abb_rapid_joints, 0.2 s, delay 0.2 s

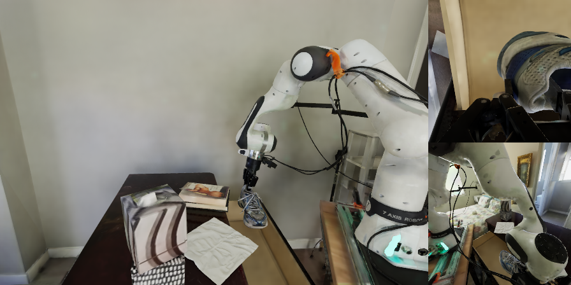R joints -28 42 -7 -116 39 154 -100, 473 -313 -13, 13 16 -98, -54 84 7, 42. Camera 294 672 513, 34 -90 -27, -93 -36 4
MoveAbsJ [-28.1,41.6,-6.6,-116.0,38.7,154.1,-100.2], vmax, fine, tool0;
g_MoveTo 41.9;

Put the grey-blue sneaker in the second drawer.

MoveAbsJ [-31.6,52.9,-2.7,-107.4,41.7,159.5,-103.8], vmax, fine, tool0;
g_MoveTo 2.2;
